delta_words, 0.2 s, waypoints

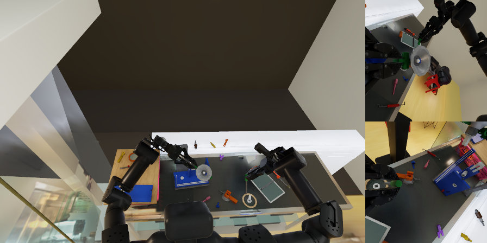R 406 995 493, -52 85 -6, 44 33 84, 16. L 82 904 510, 80 50 -32, -56 45 -69, 8. Camera 1179, 1 73 68, 100 -2 0

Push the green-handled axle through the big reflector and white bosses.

R left 5 up 4 near 7 tipnear 4 cw 12 tipleft 10 close 16 L right 13 down 12 away 4 tipaway 13 cw 5 tipleft 11 close 8
